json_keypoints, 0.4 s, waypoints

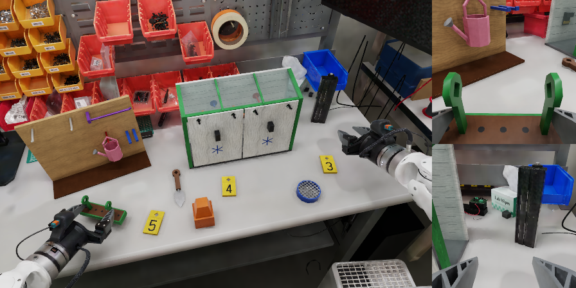R 579 -402 152, 93 19 -33, 20 -98 0, 46. L 450 324 63, 88 -33 -34, -35 -94 1, 77. Camera -8 10 774, 69 -3 -73, -8 -100 -3
{"right": {"points": [468.3, -425.2, 191.7, 572.7, -369.8, 152.6, 586.0, -434.1, 152.4]}, "left": {"points": [343.8, 363.1, 103.5, 432.7, 278.2, 63.1, 466.4, 369.0, 62.4]}}

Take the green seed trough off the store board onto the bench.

{"right": {"points": [468.3, -425.2, 191.6, 572.7, -370.4, 152.4, 585.9, -433.6, 152.2]}, "left": {"points": [339.3, 368.6, 93.8, 435.2, 303.0, 52.7, 454.8, 356.0, 52.6]}}
